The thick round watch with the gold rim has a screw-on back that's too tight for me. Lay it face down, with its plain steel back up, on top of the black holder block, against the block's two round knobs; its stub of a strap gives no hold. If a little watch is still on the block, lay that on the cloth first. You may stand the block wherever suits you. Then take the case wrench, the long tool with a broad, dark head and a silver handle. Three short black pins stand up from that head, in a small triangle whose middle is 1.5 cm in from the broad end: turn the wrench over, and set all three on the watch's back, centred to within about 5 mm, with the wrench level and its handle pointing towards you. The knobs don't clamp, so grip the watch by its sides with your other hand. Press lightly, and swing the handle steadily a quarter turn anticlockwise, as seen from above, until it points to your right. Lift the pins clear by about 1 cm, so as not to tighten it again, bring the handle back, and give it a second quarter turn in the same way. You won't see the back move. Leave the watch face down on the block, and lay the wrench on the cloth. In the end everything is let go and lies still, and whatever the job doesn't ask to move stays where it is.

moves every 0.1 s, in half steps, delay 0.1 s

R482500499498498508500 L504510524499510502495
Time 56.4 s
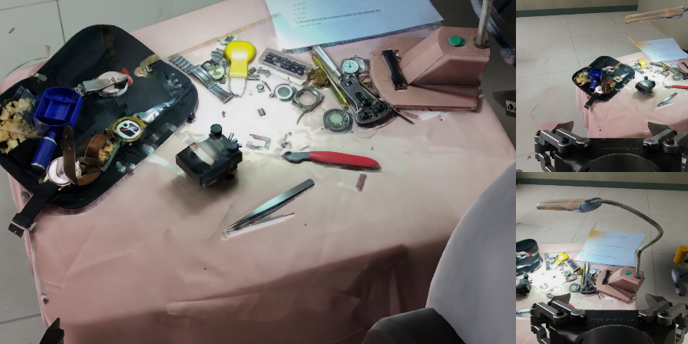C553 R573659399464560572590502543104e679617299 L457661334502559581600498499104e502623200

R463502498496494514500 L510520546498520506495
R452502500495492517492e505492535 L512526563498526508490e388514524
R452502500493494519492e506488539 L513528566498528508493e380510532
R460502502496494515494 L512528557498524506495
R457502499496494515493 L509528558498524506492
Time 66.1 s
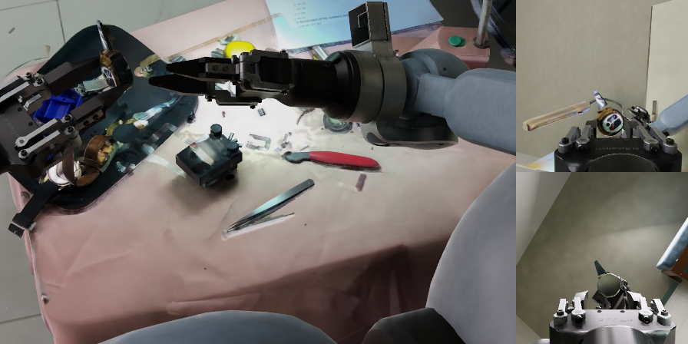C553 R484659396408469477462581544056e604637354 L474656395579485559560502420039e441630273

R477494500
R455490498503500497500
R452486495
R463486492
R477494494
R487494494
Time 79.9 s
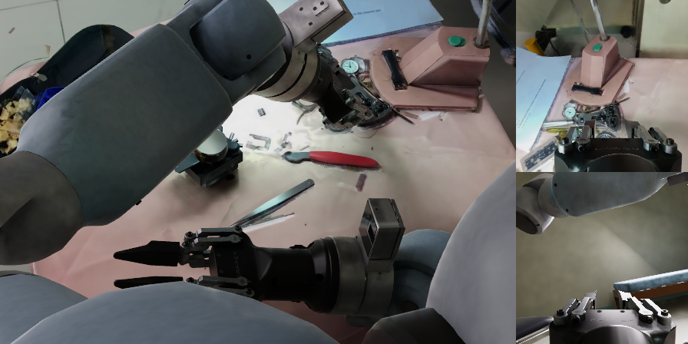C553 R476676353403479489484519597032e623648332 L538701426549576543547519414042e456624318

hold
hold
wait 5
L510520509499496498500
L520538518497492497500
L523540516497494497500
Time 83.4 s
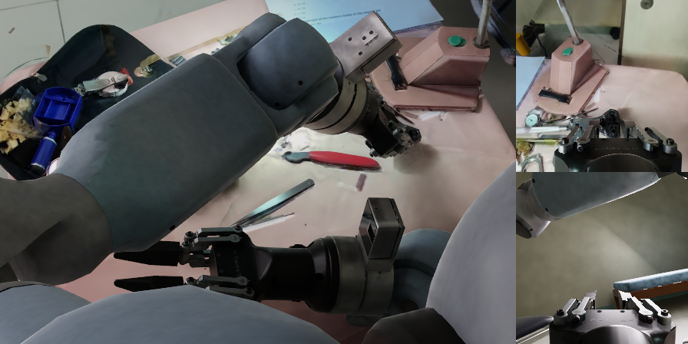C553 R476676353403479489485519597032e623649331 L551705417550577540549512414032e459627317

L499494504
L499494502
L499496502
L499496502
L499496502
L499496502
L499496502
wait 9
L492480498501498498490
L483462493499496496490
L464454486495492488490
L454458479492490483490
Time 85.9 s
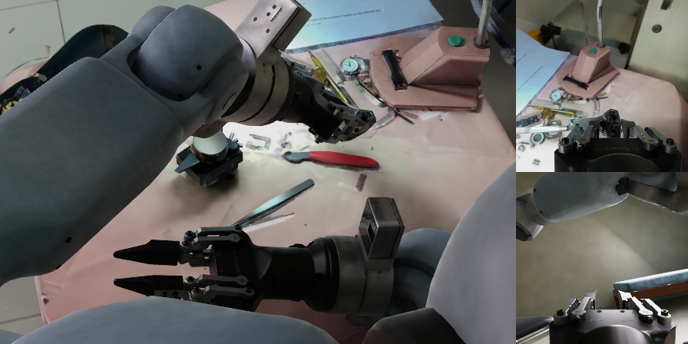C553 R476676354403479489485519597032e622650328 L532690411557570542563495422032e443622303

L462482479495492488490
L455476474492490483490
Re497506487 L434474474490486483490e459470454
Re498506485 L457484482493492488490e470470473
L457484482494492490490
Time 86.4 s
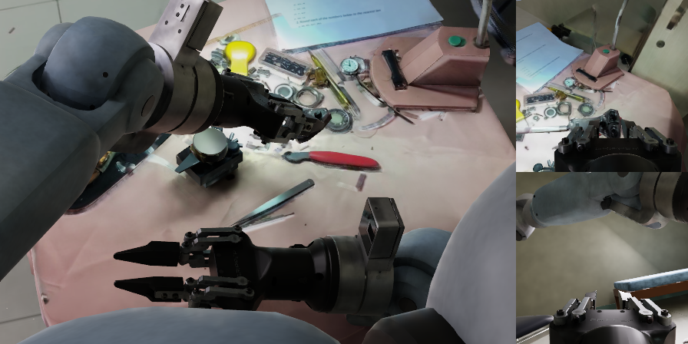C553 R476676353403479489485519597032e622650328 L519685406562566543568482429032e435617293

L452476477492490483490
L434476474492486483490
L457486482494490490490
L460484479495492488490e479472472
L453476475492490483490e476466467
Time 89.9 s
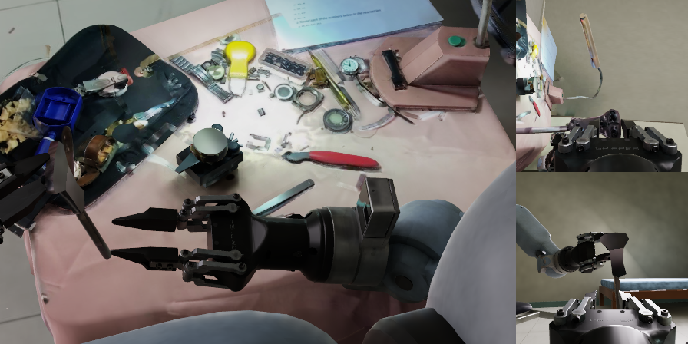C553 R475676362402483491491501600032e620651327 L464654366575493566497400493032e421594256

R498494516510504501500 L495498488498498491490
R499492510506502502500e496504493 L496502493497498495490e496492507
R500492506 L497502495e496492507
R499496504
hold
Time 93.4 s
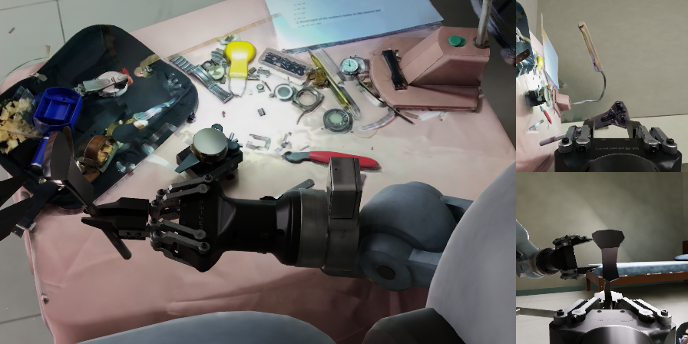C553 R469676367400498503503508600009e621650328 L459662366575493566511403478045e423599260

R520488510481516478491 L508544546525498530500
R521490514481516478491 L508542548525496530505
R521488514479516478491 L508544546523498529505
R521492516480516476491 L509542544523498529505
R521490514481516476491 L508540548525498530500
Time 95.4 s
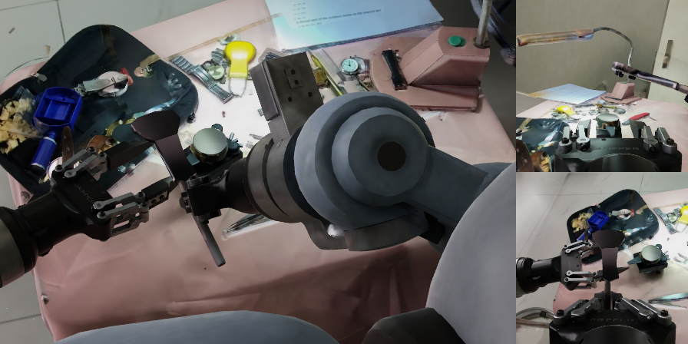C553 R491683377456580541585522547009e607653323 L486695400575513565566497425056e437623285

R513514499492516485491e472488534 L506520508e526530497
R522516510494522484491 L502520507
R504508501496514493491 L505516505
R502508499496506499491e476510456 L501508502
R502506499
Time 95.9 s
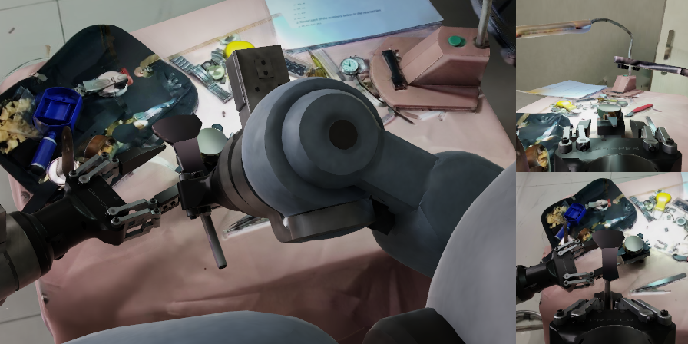C553 R494685377470586541593516534009e597654321 L487700402575514565566500425056e442629287

R503502503
L504498501
L504498501
hold
hold
hold
Re501500502
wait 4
R502506501502502501491 L517502513
R504508501 L533502523
R504510499e519490538 L535500524
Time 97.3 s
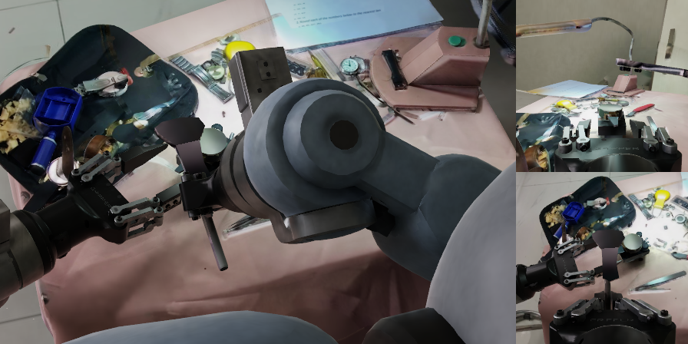C553 R494686377470586541593516534009e597654320 L489700403574514566566500425056e443629288

R504512501500504500491e522488549 L526502519
R506508508504506499491 L518504517e519516505
R504510501 L517504515e520518501
R502508499e516486540 L507502512
R504510501500504500491e521482551 L502504507
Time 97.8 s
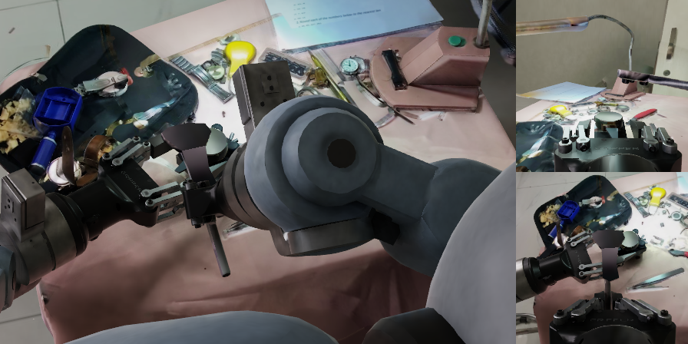C553 R495689376471586542594517531009e601652327 L496700408575513565566500425056e447632290

R506506508 L503504505
R504510501502504501491 L503502505
R502510499e514484535 L503502503
R502508499e513480543 L499502502499500502468e510512492
R502502507504502501491 L498502499499500502468e511512490
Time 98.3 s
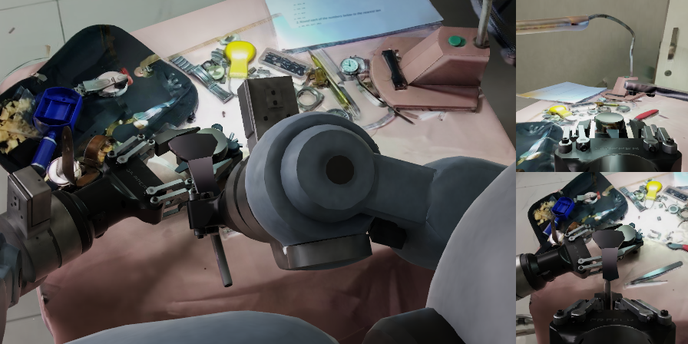C553 R496691377472585544594516529009e604649334 L496701409575514565566501424052e448633291

L499498502501498498477
Re504488522 L504500501500500500486
Re505484528 L504502501500500500486
R500498506 L500502500500500500486
hold
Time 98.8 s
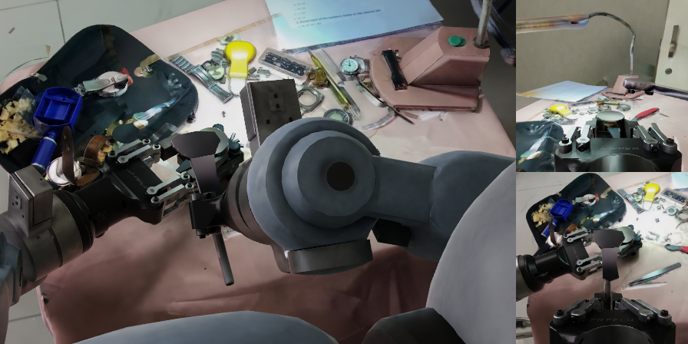C553 R497691377472585545595516528009e606647340 L496701409574514565566501425040e449634290

Le507506498
Le507506498
hold
hold
hold
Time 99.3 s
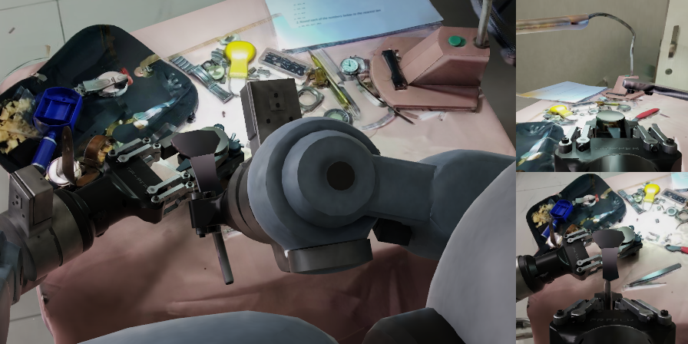C553 R497692377472585545595516528009e605643344 L496701409574514565566501425040e450635289

R501498498497502497491
R502498499495504495491
R499496502494506490491
R501496502493508488491e462338695
R514486533503508482491e451346651
R510490525502508486492
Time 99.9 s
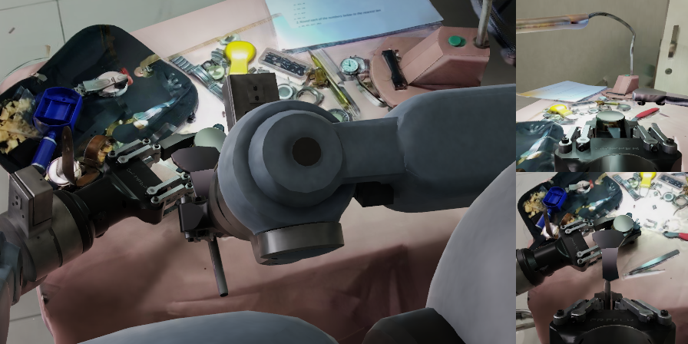C553 R498692376482590540597510520009e599626364 L496701409574514565566501425040e450635289

R502494507497506489491
R501496502495506488491e457432536
R500494508498504491491e463440529
R499494510500502494491
R503498505
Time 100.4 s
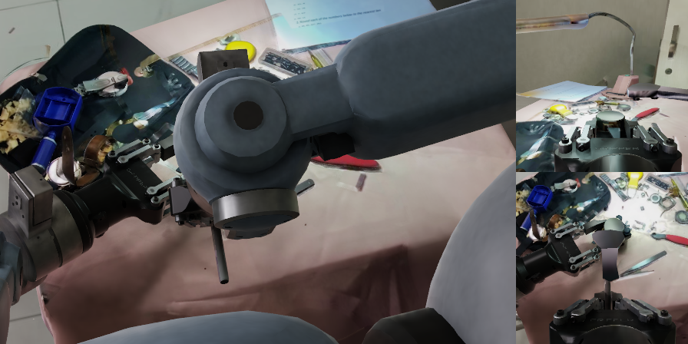C553 R498691376491593537599503516009e590610374 L496701409574514565566501425040e450635289

Re493488504
Re495488505
hold
hold
hold
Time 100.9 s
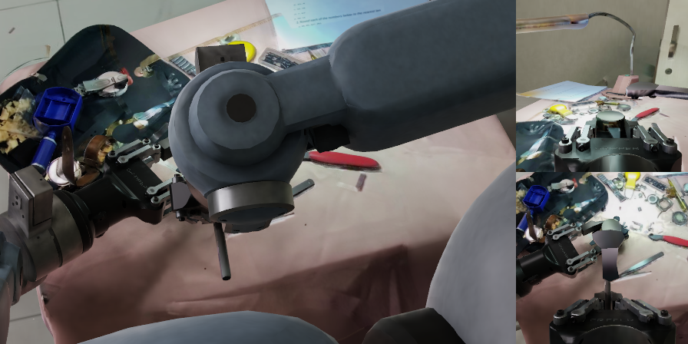C553 R498691377492593537599502516009e589608376 L496701409574514565566501425040e450635289

R498508516
R499516533
R504522549e501474513
R506524553e498468514
R505522551504500499491
R507526537
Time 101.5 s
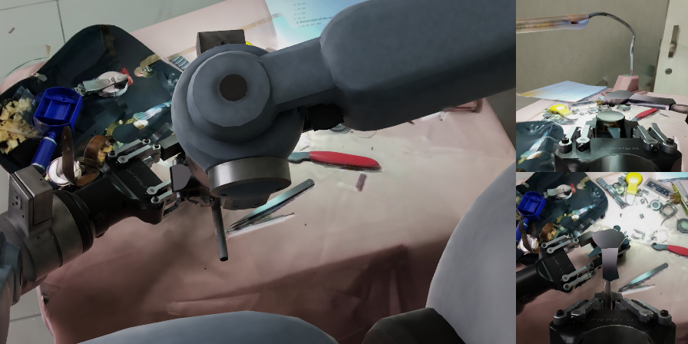C553 R498695387491592537599503515009e589604377 L496701409574514565566501425040e450635289

R504524516
R503520505497500497491e491490504
R502514501495498497491e490484506
R501506504497498497491
R508504502496490499491
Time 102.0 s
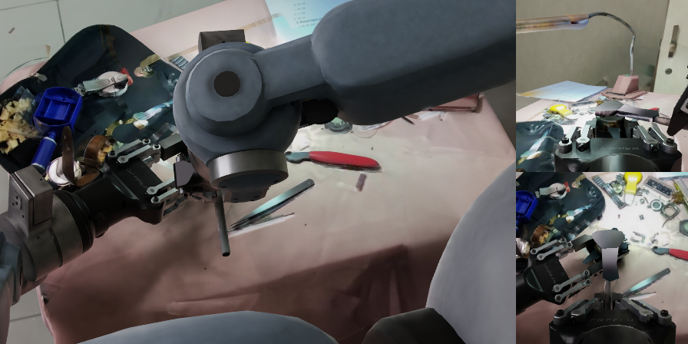C553 R498699389493593535599502515009e590602378 L496701409574514565566501425040e450635289

R513504499498484499491
R522504502499474498491
R525502500497466497491e539472517
R528502503497464497491
R528502503499464498491
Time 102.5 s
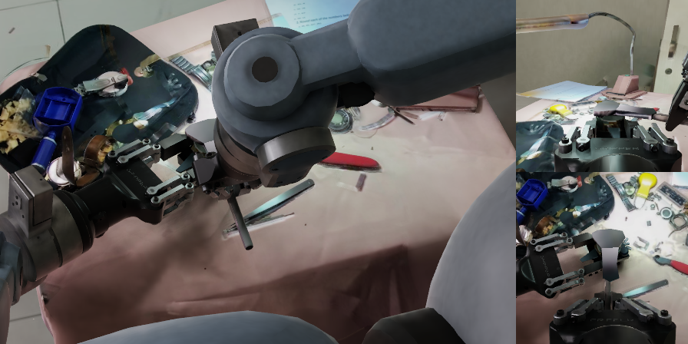C553 R502700391485594531593502537009e597598381 L496701409574514565566501425040e450635289

R526502505499464498491
R526502505497464497491
R527502509497464497491e545488504
R527502509499466498491e543486503
R524502511499466498491
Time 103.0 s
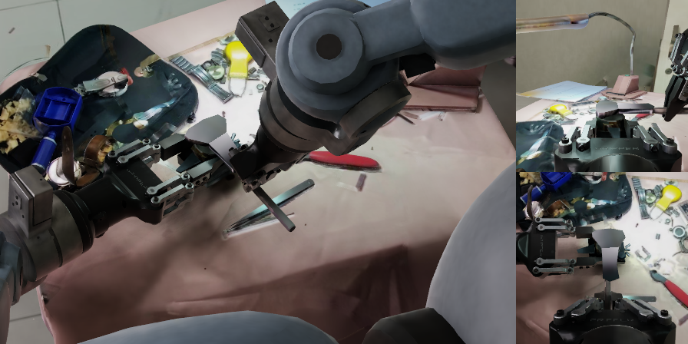C553 R507700394477594524577502564009e607592383 L496701409574514565566501425040e450635289

R524502511499464496491
R524502517499466496491
R523502521499466498491
R523502523499466496491e495438511
R522502525499468496491e480428511
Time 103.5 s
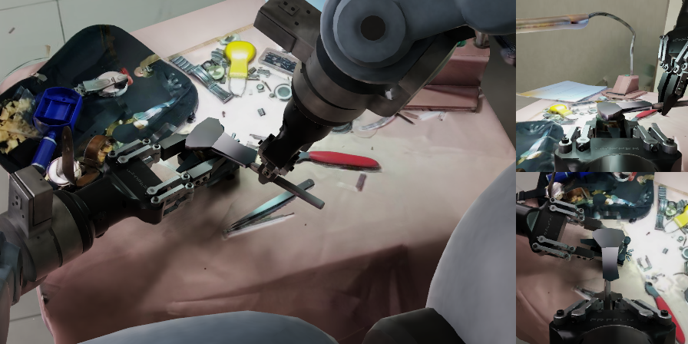C553 R511700396471595514552503585010e612584384 L496701409574514565566501425040e450635289

R521502528502466494491
R523504529500466494491
R519504528500468494491
R517504529502468494491e460444504
R515504529501468496491e450442501
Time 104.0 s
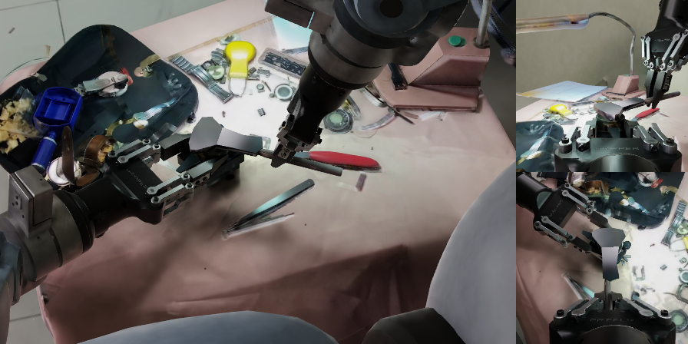C553 R514700401470595505526503596009e608574386 L496701409574514565566501425040e450635289

R516502533502466494491
R514502535501468496491
R510502534501468496491
R508502533501468496491
R503502534503468497491
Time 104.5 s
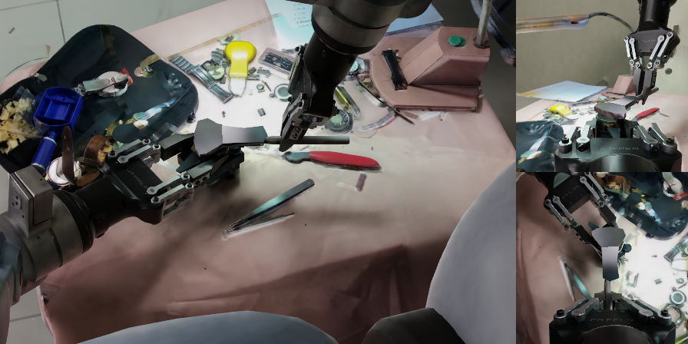C553 R515700407473596496495503600009e599565386 L496701409574514565566501425040e450635289

R502504530503474497491
R502504523502480499491
R504496516502492499491
R504490507e516506502
R501486502e520506503
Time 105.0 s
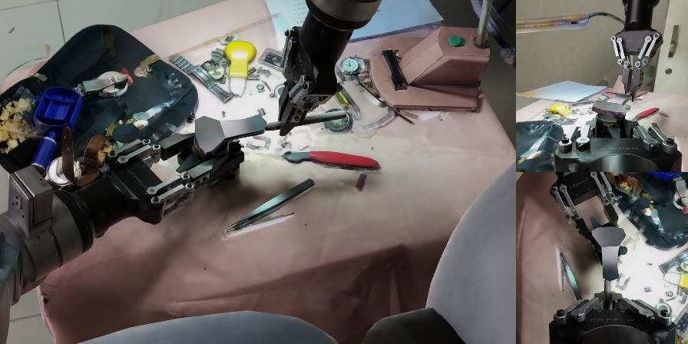C553 R515699412475597493477501597009e593565385 L496701409574514565566501425040e450635289

R499486498
R503494488498510499491
R504496485498518499491
R504500476498530499491
R501500467500536500491
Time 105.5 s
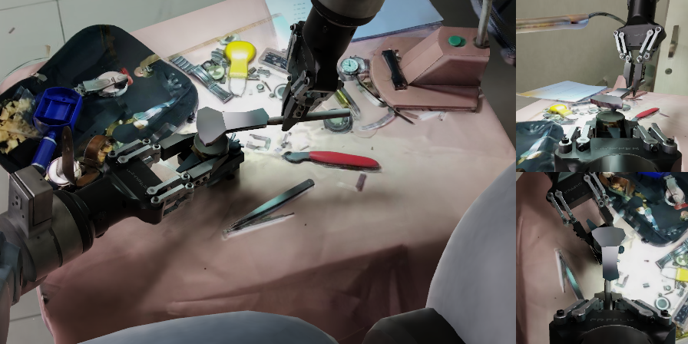C553 R516697411474596497491501600009e599565386 L496701409574514565566501425040e450635289

R501502459498538499491
R498502454496538499491
R495502457498538499491e506498500
R492500459498538499491e494490500
R493500465500536500491
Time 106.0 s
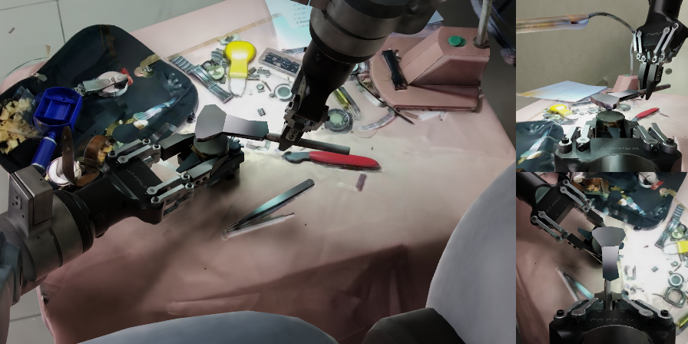C553 R515697403475597506528502596009e604567386 L496701409574514565566501425040e450635289

R488500466500536500491
R485500463498538501491e485504500
R481500464499538502491e477502500
R482498473502536501491
R479500470500538500491
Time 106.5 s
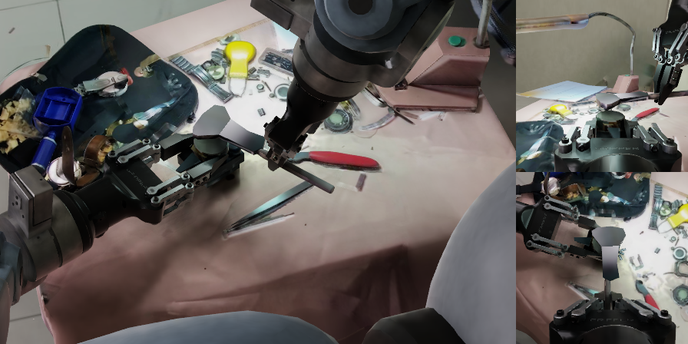C553 R513697398478596514557501582009e601569386 L496701409574514565566501425040e450635289

R475502470498538501491
R472500472498536501491
R475500477500538500491e487554494
R471500478500538500491e488568493
R469502475497540503491
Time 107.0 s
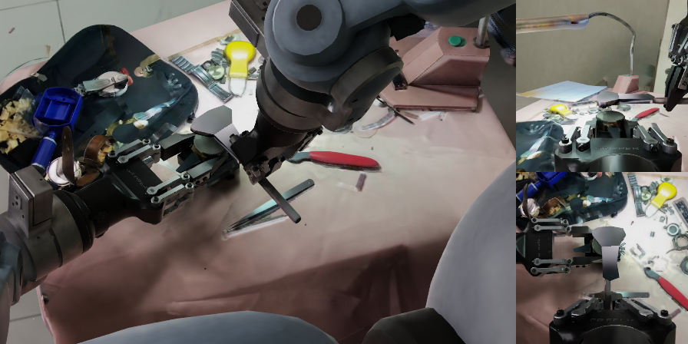C553 R508697392485596522582500557009e597577385 L496701409574514565566501425040e450635289

R469500483499538502491
R479500492500524500491e492554490
R483500493499518502491e501560488
R488504493498520501491
R483500493498520501491
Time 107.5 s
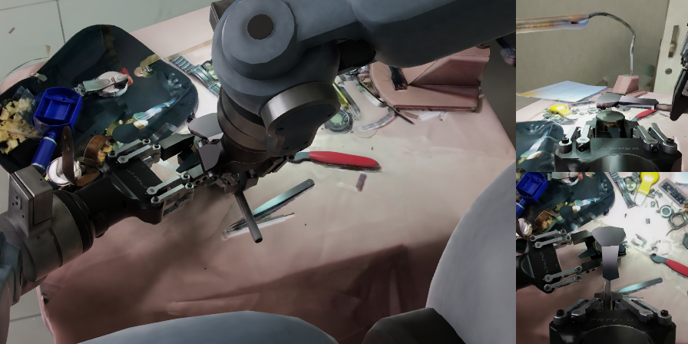C553 R502697389490596525594501533009e593590383 L496701409574514565566501425040e450635289

R483498495500518500491
R488500499500520500491e487536488
R485502494500520500491e487540486
R489504495498514501491
R492500498
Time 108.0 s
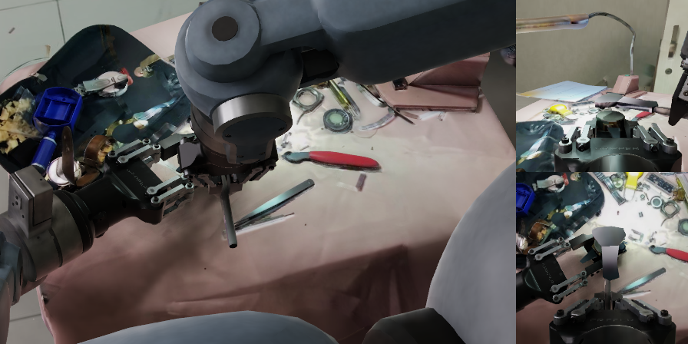C553 R499697388494596526598502517009e589596380 L496701409574514565566501425040e450635289

hold
hold
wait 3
R501508498502500501491
R501514496
R501516496
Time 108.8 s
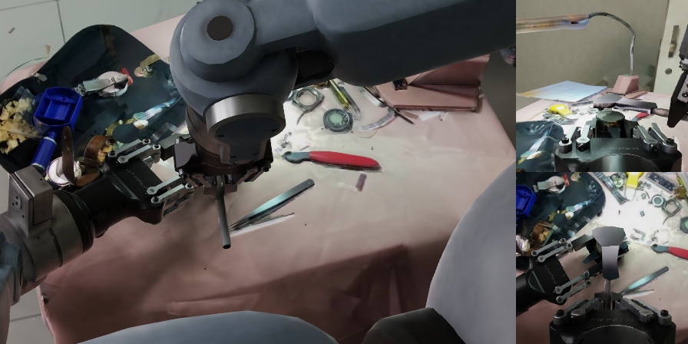C553 R499698388494596526599502516009e588597380 L496701409574514565566501425040e450635289

R501512498499500498491
R500508500
R501506498496500499491
R507504498496490499491
R511504499496482499491
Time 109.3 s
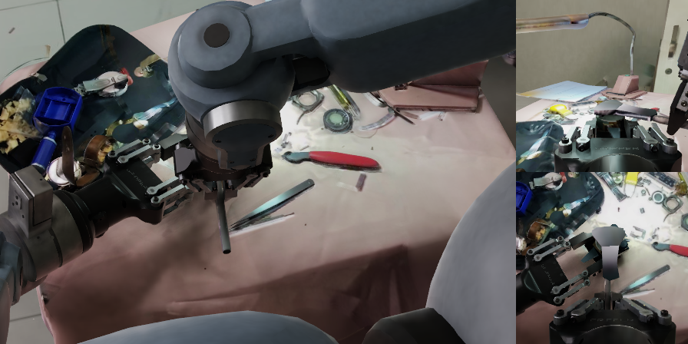C553 R498699388494597525599502516009e589598380 L496701409574514565566501425040e450635289

R520504501499474498491e534500505
R526502503499466498491e542498507
R527502501496464499491
R527502501496464499491
R526502505499464498491
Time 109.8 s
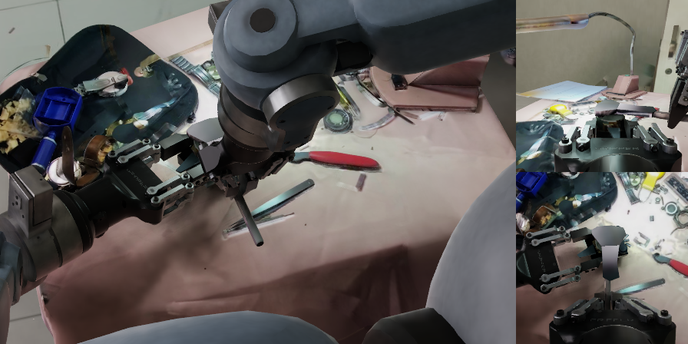C553 R504700390488597520590502543009e598596382 L496701409574514565566501425040e450635289

R526502505499464498491
R525502507499464498491e531484506
R526502511499466498491e528480505
R524502513499466498491
R523502514499464496491
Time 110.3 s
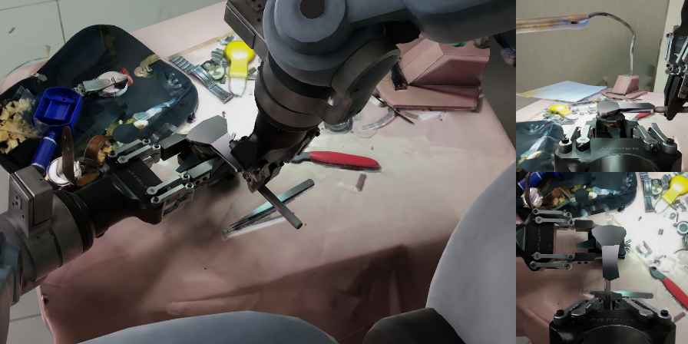C553 R508700393484597515575502567009e604590383 L496701409574514565566501425040e450635289

R523502516499466496491
R522502520499466498491e497444512
R523502523499466498491e486430513
R526502528502466494491
R522502527502466494491
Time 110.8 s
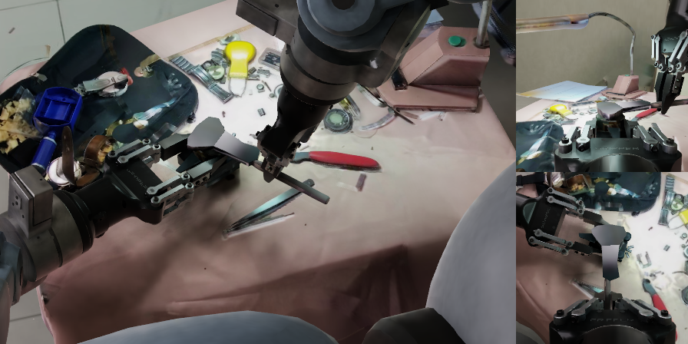C553 R512700397480598508550503586009e605579385 L496701409574514565566501425040e450635289

R520502526500466494491e462434502
R519502530502466494491e463442500
R518502534503466497491
R514502533501466496491
R512502532501468496491e456464494
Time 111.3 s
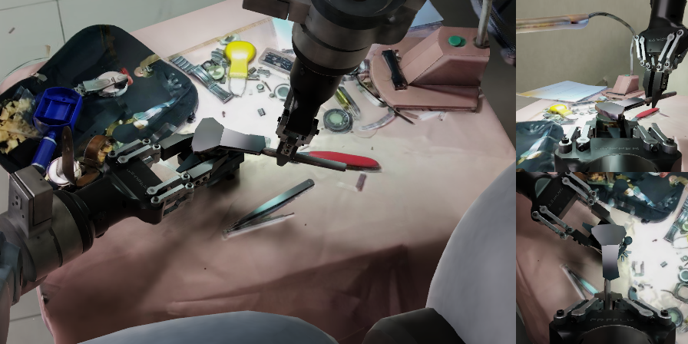C553 R516700403482598501517502599009e597567385 L496701409574514565566501425040e450635289

R508502531501468496491e450466493
R510500534503466495491
R505500536503468497491
R504502532501468498491
R504502524502482499491
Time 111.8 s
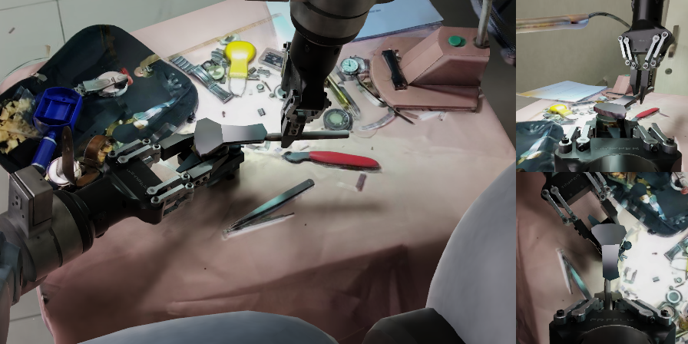C553 R516700409484599495487503599009e588562384 L496701409574514565566501425040e450635289

R503502519502486499491
R501502513501482498491
R501494513501490498491e506510502
R502488509e517506505
R500484500
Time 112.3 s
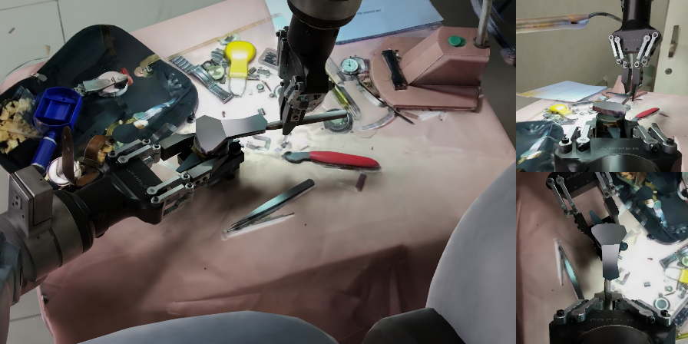C553 R516699412485599495477502597009e586563384 L496701409574514565566501425040e450635289

R501484498
R501490498
R504496501
hold
hold
